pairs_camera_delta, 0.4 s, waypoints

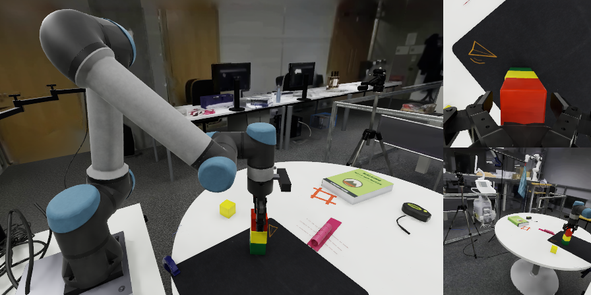R 117 224 671, 4 93 37, -9 38 -92, 76. Camera 590, -3 -93 -37

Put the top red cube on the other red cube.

position x=-2 y=-15 z=-7 rotation rx=+0.0 ry=-0.1 rz=+0.4 grip=-70
